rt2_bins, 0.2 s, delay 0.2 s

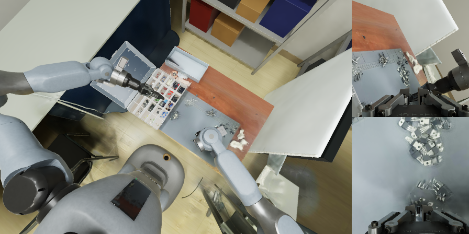R 389 -113 12, 1 0 -100, -45 -89 -1, 10. L 435 172 198, 22 -91 -36, -45 -42 79, 13. Camera 297 -17 896, 14 11 -98, 58 -82 -1

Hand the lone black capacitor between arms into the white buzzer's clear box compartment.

0 127 128 129 128 128 128 233 128 128 128 128 128 128 225
